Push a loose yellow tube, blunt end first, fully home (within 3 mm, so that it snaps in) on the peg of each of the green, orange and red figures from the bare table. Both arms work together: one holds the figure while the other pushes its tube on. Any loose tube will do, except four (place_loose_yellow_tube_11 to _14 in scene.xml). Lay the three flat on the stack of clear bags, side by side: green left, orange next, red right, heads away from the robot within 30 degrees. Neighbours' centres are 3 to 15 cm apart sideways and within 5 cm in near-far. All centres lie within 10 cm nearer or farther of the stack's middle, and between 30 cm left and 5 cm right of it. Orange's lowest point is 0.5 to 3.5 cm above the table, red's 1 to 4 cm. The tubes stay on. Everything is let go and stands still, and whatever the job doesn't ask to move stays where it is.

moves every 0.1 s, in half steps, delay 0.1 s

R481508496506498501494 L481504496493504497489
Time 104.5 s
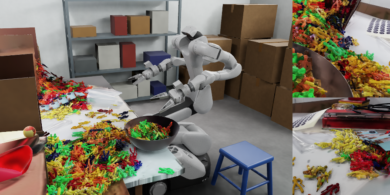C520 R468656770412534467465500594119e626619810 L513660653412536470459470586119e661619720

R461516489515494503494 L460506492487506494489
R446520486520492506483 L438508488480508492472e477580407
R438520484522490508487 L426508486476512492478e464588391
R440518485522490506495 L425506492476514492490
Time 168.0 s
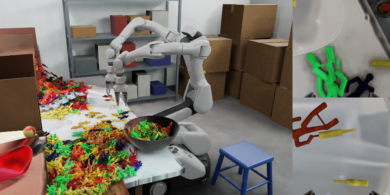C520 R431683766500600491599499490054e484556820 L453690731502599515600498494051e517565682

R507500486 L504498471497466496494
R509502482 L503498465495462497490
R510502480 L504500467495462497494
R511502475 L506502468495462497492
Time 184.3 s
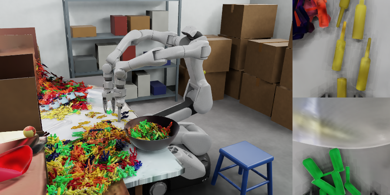C520 R430704731502600491600498492056e476577790 L451705693494600500493499600023e517574672

R497502505
R497502505
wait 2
R500500502500498500494 L500500500500502500494
R500500502500498500494 L500500500500502500494
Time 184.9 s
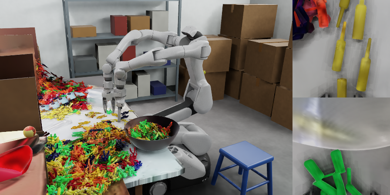C520 R429704731501600491600498493055e476577790 L451705693494600500493499600022e517574672

R500500502500500500488 L502500500500500498489
R504500501500502500488 L502500500500500500491
R504500501500500500488 L502500502500500500493
R504500501500500498488 L500500502500500500495
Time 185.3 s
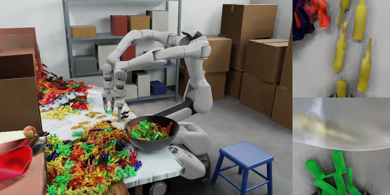C520 R429704731500600491600499493039e476577790 L451705693494600500494500600008e517574673

R504500499500500498488 L500500502500500500495
R500500500500500500494 L500500502500500500495
R498500500500500500494 L500500500500500500504
R500486500500502500494 L500492500
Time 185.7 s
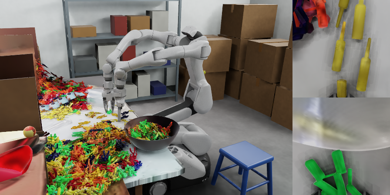C520 R430704731501600491600498493039e476576790 L451705693494600500494500600007e517574673

R500472500498504500504 L500484500
R502466500494516501500 L498478500
R504468497488528500500 L498476500502500500500
R506474501488534500500 L504474507506506501500
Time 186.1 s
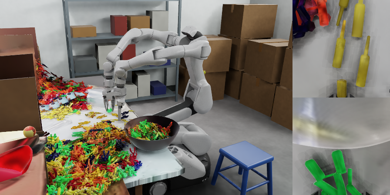C520 R431701731500599489599498486039e476574793 L452703693494600500494499600007e518572671

R505476503486538501500 L509472513511510502500
R507478503485538499500 L511472514513512502500
R507478505485538499500 L511470514515512501500
R507476503486536501500 L513472516515512501500e514490458
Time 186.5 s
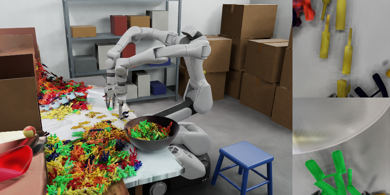C520 R432697731497598479592495461039e477573804 L454698697495599509500491600007e519569666

R506476501486536501500 L515472515515512501500e515492460
R504476497486538501500 L519478515515512501500
R504476497484538501500 L517476515513514502500
R505474497484536501500e523516563 L515472515513514502500
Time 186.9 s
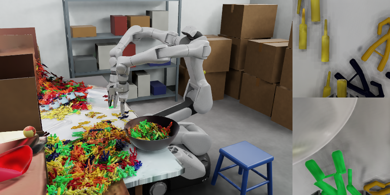C520 R434694732490596473578490439039e480573815 L457693701495598520509481598007e522567659

R505474495484536499500 L516474517515514501500
R510484498483538497500 L518478517515512501500
R510486498483536497500 L520482518515512501500
R512486498483536497500 L522486520515512503500
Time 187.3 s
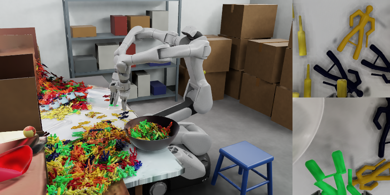C520 R436690731483592466560482422039e484576827 L460688705497595530518471594007e524566654

R512486498483536495500 L522488520513512504500
R514490499480536494500 L522492520513512504500e514492479
R514492499480536494500 L523492524515512503500e515492481
R516494499480534494500 L515488524513512506500
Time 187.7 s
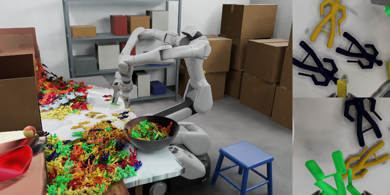C520 R438687731476588459539470413039e490580836 L466686710499592540527462588007e527566649

R516494497480534494500 L513488524514512507500
R518496497478534492500e538534537 L509494525513510506500
R519498494478534492500e538534535 L502498522511506504500
R520498496480532492500 L488502521507504503500
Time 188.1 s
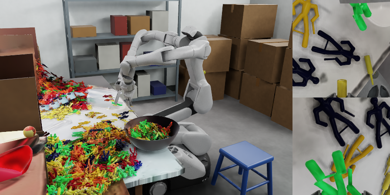C520 R441686730470583453516456412039e497585844 L469684715499587549534455582007e529567646

R516498497482528491500 L479504518e483496528
R509498496487522494500 L480502514e483492528
R507498496489516496500 L478496513
R508500498491512496500 L480496512
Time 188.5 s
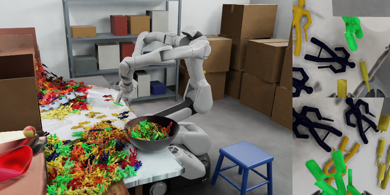C520 R444685729465579450499446416039e502589848 L467685718499586550536453581007e527567649

R508500500493510497500 L484500509
R506500499493510497500 L487502507
R505500497493510497500 L489502504
R506500499493510497500e500492502 L489502504
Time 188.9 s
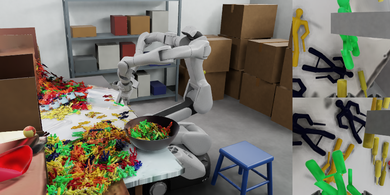C520 R445685729463577449492442419039e504590849 L464685720499586551536453581007e526567652

R506500499493508497500e498490500 L489502504e490492520
R492486491 L495502503e493492516
R493490495 L491492504
R498496498 L493494504
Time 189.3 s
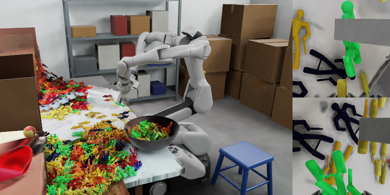C520 R446685729461576448487440421039e504589849 L463686720499586550536453581007e524566654

R500496498 L496496503
R500496498 L496498503
hold
hold
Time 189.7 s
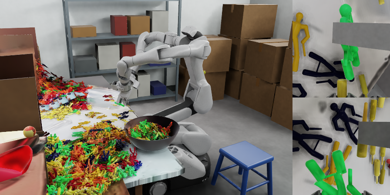C520 R446685729461576448488440421039e504589849 L462686720499586550536453581007e524566654

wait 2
L498500502
L495502505500502500500
L493504507
L497506507
L496506503
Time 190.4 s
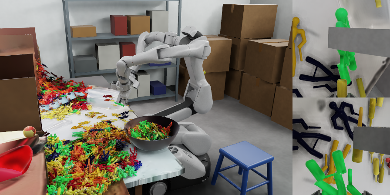C520 R446685729461576448487439421039e504589849 L461685722499586551537453580007e523566656

L493504504
L493502504e490496522
L491500504e490494522
L487494507
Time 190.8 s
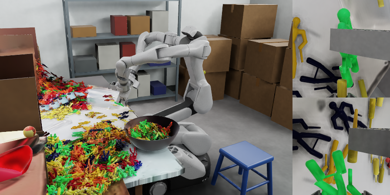C520 R446685729461576448487440421039e504589849 L460687722500586550537453580007e522566659

L487496505
L491498504
L493500505
L493500505
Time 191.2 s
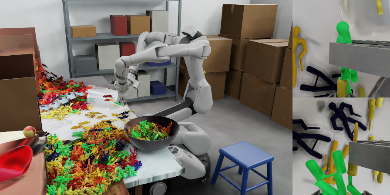C520 R446685728461576448488439421039e504589849 L458686723499586550537454581007e521566661

L493500505
L493500505
L495500505
L491500506
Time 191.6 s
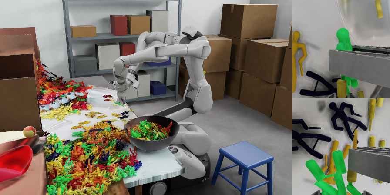C520 R446685729461576448487440421039e504589849 L456686724499586550537453581007e520566664

L489500506e493498526
L493500504e494496522
R501498496 L490496502
R501498494 L490496502
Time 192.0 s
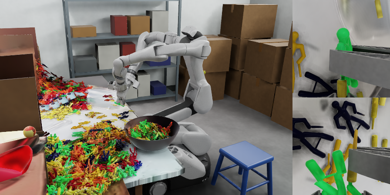C520 R445685729461576448487440421039e504589849 L456686724500586550536453580007e519566667

R501498496 L492496502
R503498495 L492496502
R503498495 L492496502
R503498495 L492498502
R503498495 L492498502
R503498495 L492496502500500502517
R503498495 L492496502500500502517
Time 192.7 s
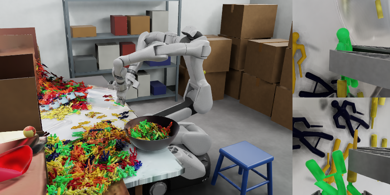C520 R445685729461576448487440421039e504589849 L456686724500586550537453580010e519566668

R501498496 L496498501500500500512
hold
R479494506506500499500e484480491 L506492491
R460488514510498498500e476472484 L509480484
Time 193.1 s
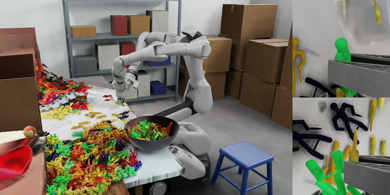C520 R446685729462577448487440421039e503588849 L455685725499586551537453580023e519565668

R441482530518494498500 L509464472498502500500
R438490545526494495500 L510454467496502501500
R453488530518496498500 L508466476
R469500537522494496500 L506470480488504502500
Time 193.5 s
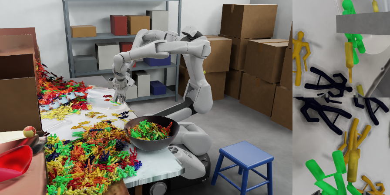C520 R437684735466584458487451414039e498583845 L456679720500587549538455581023e521560665

R474512556531492490500 L511470482480508502500
R466512566535490491500 L513464481476512503500
R468512565535490491500 L513466483472512503500e507442546
R470512565535490489500 L515468483470512504500e509440553
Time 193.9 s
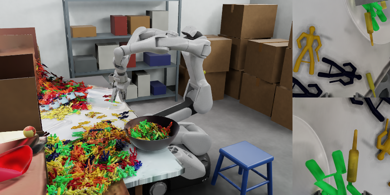C520 R433688747475594475489472405039e492578838 L458674715500593536543467584023e523553667

R468512563535490489500 L509464486471514506500
R468516565537490491500 L507478493482508503500
R474520566537488489500e464510434 L505492497
R480524553529490490500e472520442 L504500497e503488518
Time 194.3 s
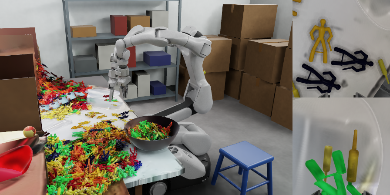C520 R427691761484599498495497400039e484575827 L459669713499598522550482585023e524545675

R489536545525494491500 Le502486522
R494540524513498495500 L497494507
R498544509 L501496506
R499534506
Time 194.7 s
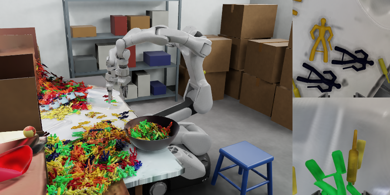C520 R425697767488599510499510400038e480578818 L460669713499598521550482585023e524543678

R497520507
R497508507 Le502490520
R495504505 Le503490524
R495502505502500502514 L495494505
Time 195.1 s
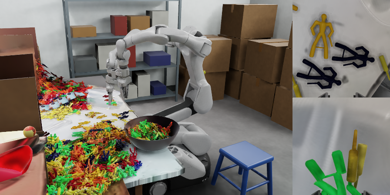C520 R425700767489599510499510400038e480580817 L460669712500598521549481585023e524543679

R497502505502500502514
R497502507502500502510
R497502507 L499502496
R497486505
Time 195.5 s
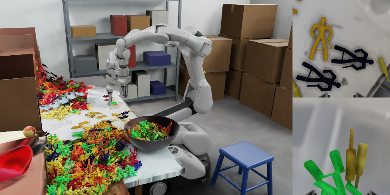C520 R425701767488599510499510401050e480580818 L460669713500598521549482585023e524542680

R496468503 Le501494516
R518452507 Le502492518
R539444513 L496496503
R526460509
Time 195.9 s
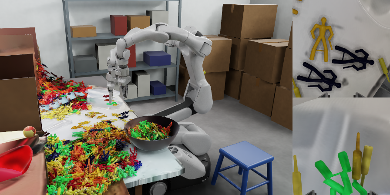C520 R428695769488599512500512401050e481577820 L460669713500598521549482585023e525541682

R526460507
R542454514
R537456513e521460535
R535456511e523458532
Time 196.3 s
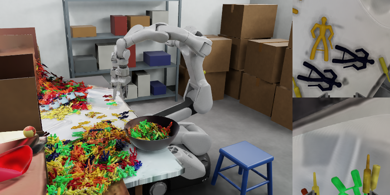C520 R435688772489599512499512401050e485572828 L460669713500598521549482585023e525541682

R534450508
R534454508 Le502496512
R519472504 Le501496514
R515476503e512468510
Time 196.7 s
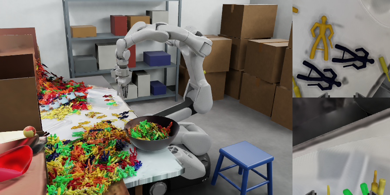C520 R442680775488599512499512401050e489567833 L460669713500598521549481585023e525541683

R520478506e514462507
R510470498
R510476498
R511482502
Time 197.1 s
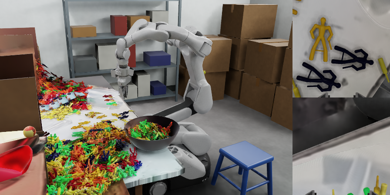C520 R446677776488599511499511401050e491562835 L460669713500598521549482585023e525541684

R511486502e508468500
R508488500e507462496
R499482496
R504486497
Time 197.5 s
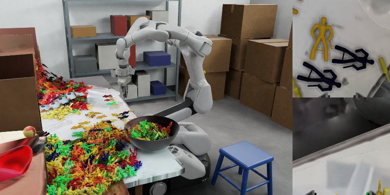C520 R448675777488599511499511401050e493558836 L460669713500598521549482585023e525540684

R508488500
R506492501e505476497
R502494500e503476495 Le502496510
R495492495 Le502496510
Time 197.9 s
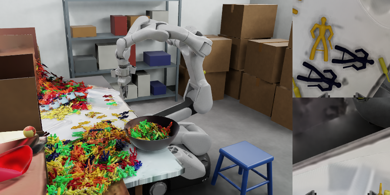C520 R450674777488599511499511401050e494556836 L460669713500598521549482585023e525540684

R497496496
R500498498
hold
hold
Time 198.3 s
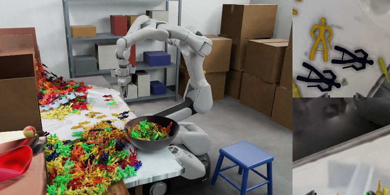C520 R449673777488599511499511401050e494554835 L460669713500598521549482585023e525540685

hold
hold
hold
hold
hold
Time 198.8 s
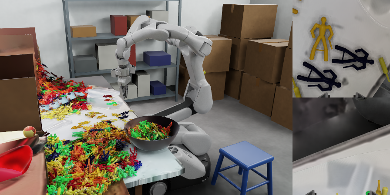C520 R449673777488599511499511401050e494554835 L460669713500598521549482585023e525540685

hold
hold
hold
hold
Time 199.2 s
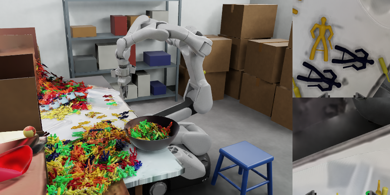C520 R449673777488599511499511401050e494554835 L460669713500598521549482585023e525540685

hold
hold
hold
hold
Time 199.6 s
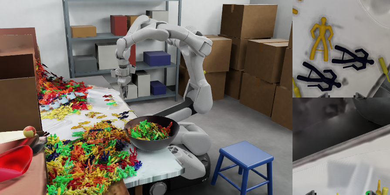C520 R449673777488599511499511401050e494554835 L460669713500598521549482585023e525540685

done
